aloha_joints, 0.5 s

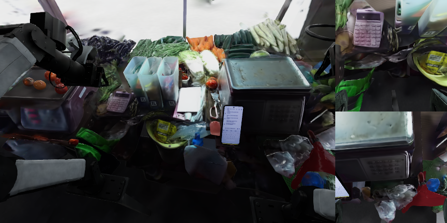R joints -13 77 98 -84 -5 -11, 275 -357 405, 45 -2 -89, -1 -100 1, 98. L joints 12 68 72 -62 6 10, 285 351 335, 52 0 -85, 1 -100 0, 80. Camera -77 3 651, 62 16 -77, 16 -98 -7
[0.209, 1.188, 1.248, -1.086, 0.108, 0.168, 0.82, -0.226, 1.351, 1.708, -1.467, -0.089, -0.193, 1.00]

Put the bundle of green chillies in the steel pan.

[0.140, 1.207, 0.633, -0.203, 0.069, 0.069, 0.56, -0.226, 1.351, 1.708, -1.467, -0.089, -0.193, 1.00]
